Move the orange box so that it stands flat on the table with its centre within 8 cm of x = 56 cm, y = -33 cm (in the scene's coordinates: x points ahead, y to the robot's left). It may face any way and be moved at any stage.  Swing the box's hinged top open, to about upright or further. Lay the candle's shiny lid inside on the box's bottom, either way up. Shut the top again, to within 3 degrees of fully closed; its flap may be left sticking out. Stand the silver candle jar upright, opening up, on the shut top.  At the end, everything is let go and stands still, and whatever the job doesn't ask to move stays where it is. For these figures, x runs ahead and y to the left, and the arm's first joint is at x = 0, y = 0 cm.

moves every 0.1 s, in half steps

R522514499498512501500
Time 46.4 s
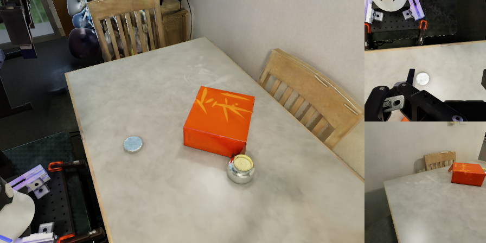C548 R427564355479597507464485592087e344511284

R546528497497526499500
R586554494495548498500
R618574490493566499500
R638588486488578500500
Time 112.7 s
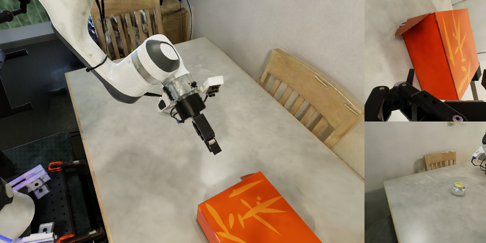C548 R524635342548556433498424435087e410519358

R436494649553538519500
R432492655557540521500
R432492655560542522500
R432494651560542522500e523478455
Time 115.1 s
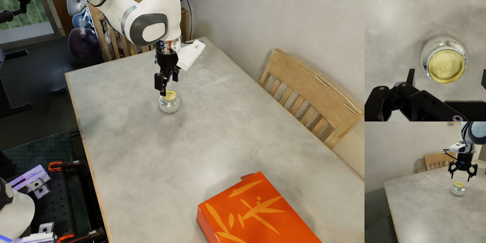C548 R489649420500600500454500411087e415518354

hold
R496494497
R495494496
R494496494
R494496494
R494496494
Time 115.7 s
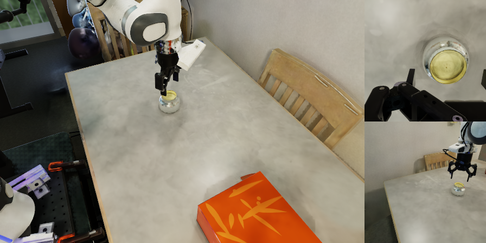C548 R490649421501600500454500411087e415518355

R495496496
R495496496
R498496496
R498496496
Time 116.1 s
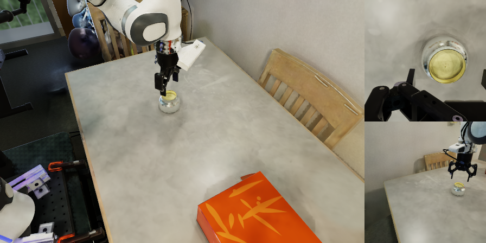C548 R489649421500600499454499411087e415518355

R498496496
R498498496
hold
hold
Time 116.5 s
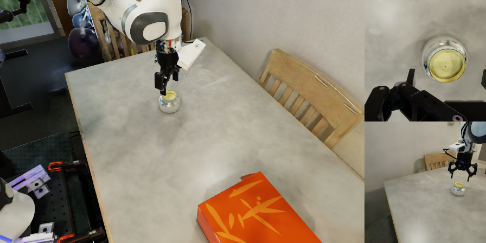C548 R489648421500600499454499411087e415518354

R498500496
hold
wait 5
R500518500
R497534499
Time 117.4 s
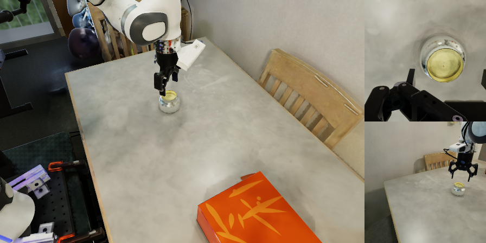C548 R488649420499600499454499411087e415518354

R497548499
R500556504
R504560511
R506560515
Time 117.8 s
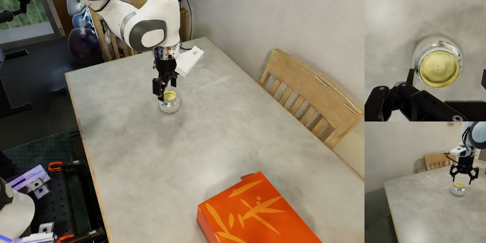C548 R487654418499600498454497411087e416519355

R510546518
R511534517505496497500
R512522518505496497500
R512516518505498497500
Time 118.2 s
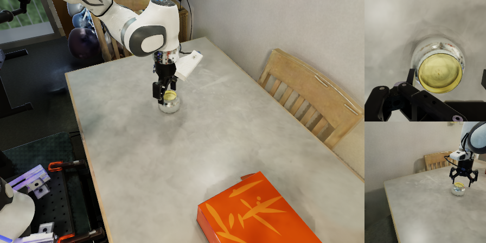C548 R487657418499600497454497411087e416521357

R512514518
R512514518
R510514515
R508512511
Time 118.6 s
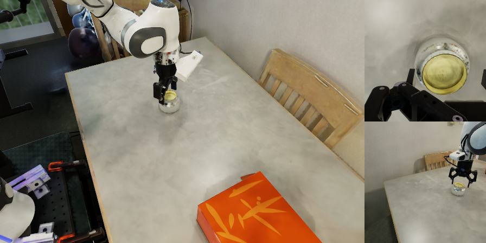C548 R488658419500600499454499411087e417521357

R507508508
R506502506
R503500505
hold
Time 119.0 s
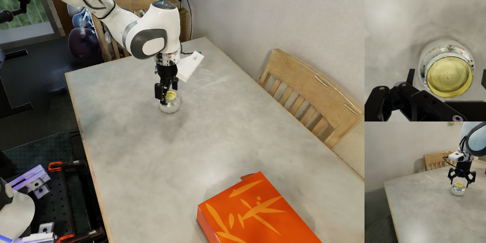C548 R489659420500600500454500411087e417522358

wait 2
R498498496
R498498496
R498498496
R496498497
R496498497
R496498497
R496498497
R496498497
R496498497
R496498497
R496498497
R496498497498500501460
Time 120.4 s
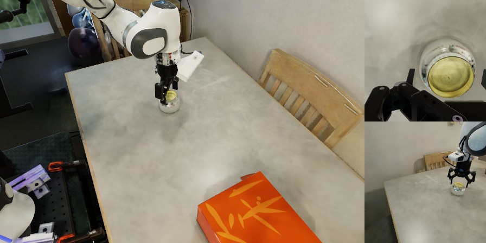C548 R489659420500600500455500411086e417523358

R496498497498500501460
R496498497498500501460
R499498498500500500460
R499498498500500500460
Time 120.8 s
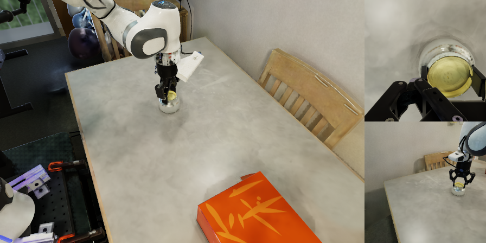C548 R488659420500600499455499411058e417523358

R500498500500500500460
R500498500500500500460
R500498500500500500460
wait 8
R500468500
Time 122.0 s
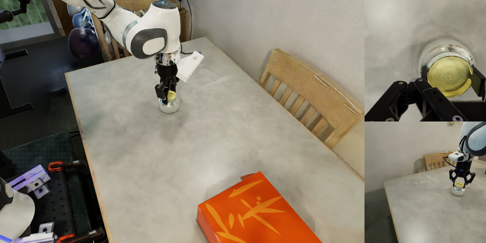C548 R488659420500600499455499411058e417522358

R500440500
R510398481500502500490
R523364458499506498490
R544374405498514496490
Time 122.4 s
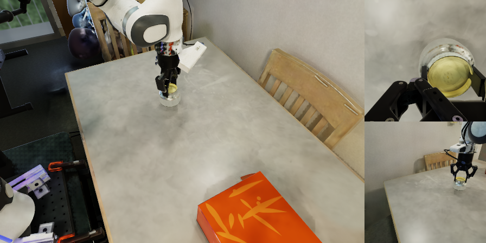C548 R490646418499600500454499411058e416517353

R560396360498522496490
R566426325499526498490
R567446311499528498490
R569452310499526498490
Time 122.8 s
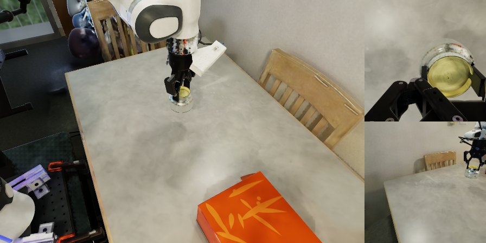C548 R502634394499600500442499419058e414509341

R569452317499524498490
R570448323501524497490
R572446326501524497490e504476423
R573446326501524497490
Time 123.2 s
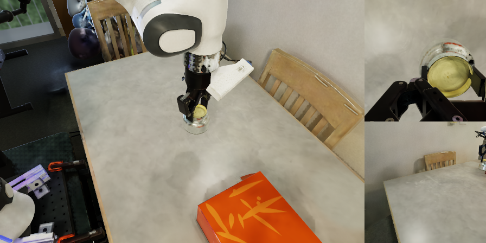C548 R513628367499600500431499428058e415505330

R575446325501524497490
R575456329501522497490
R578464334499522498490
R583478339498520496490
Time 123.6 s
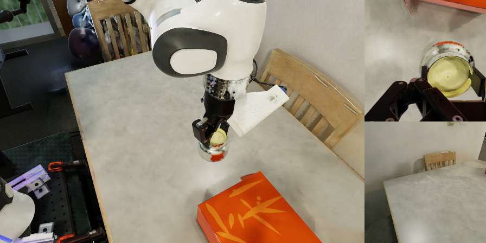C548 R523622339499600501421499438058e417504322

R588488345498522496490
R594500346499522498490
R598510346497522499490
R598516353496520500490
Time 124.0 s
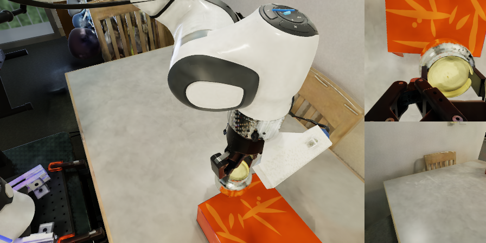C548 R532620315499600502414500449058e423506319

R598518362496518500490
R580538404496512500490
R565556439496508497490e574550505
R546560472e558542507
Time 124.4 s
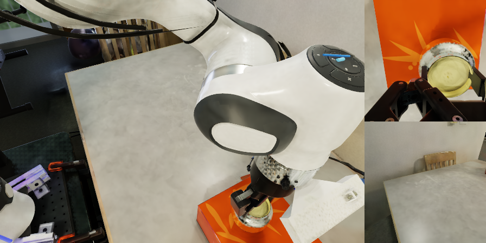C548 R539625299498600501410499456058e431511319

R537558493
R538544500497498495490
R538534500499498494490
R538522495498498492490
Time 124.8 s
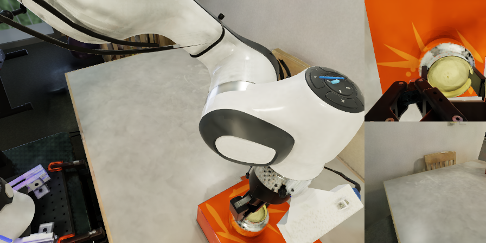C548 R539631300496600501410497456058e435514320

R537514493498498492490
R536510492498498492490
R535508492498498492490
R533508493498498492490
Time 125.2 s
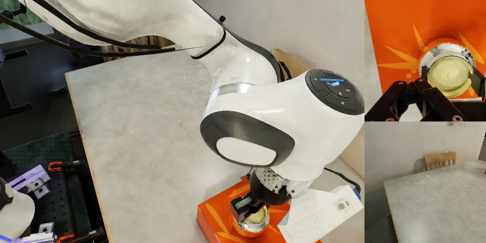C548 R540631300497600500410497456058e436514320

R533508493498498492490
R529508495499498494490
R520508496
R511504499
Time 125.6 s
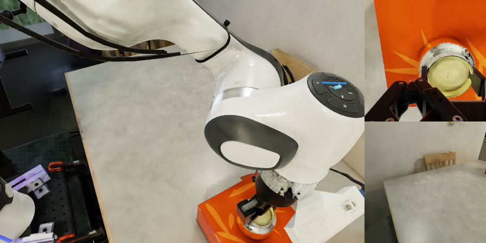C548 R543632299499600500411499455058e437516320

R504502500
hold
R498496501
R496496502
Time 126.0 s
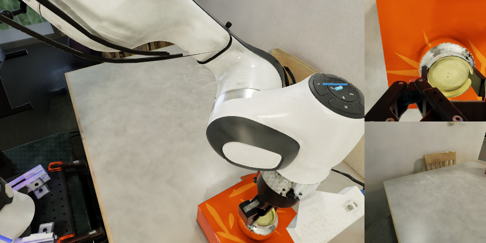C548 R544633299500600500411500455058e438516320

R496496500
R496498500
R496498500
R496498500
R496498500
R496498500
R496498500
R496498500
R496498500
R496498500
R496498502
R496498502
R496498500500500500530
R494498501500500500530
R494500501500500500530
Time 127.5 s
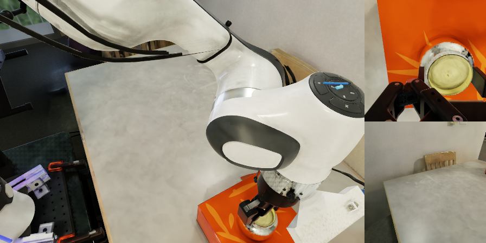C548 R544632299500600500411500455069e438516320

R496502500500500500523
R496506500498500501513
R496508500
R498506501
